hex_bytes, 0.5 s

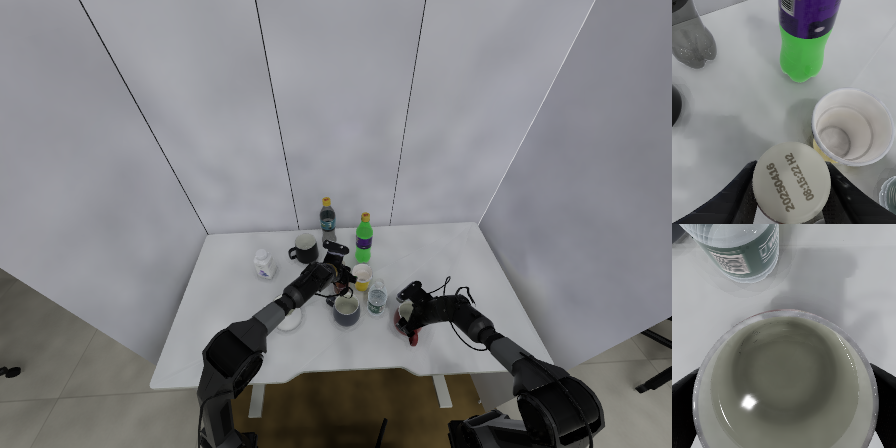R 207 809 376, -26 91 32, 77 0 64, 90. L -6 749 508, 26 77 59, 91 0 -40, 36. Camera 891, -2 72 69, 100 3 0

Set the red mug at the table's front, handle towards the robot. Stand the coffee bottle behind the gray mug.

7CB7FD85E7F38157F48187EB80181D800800800FFF
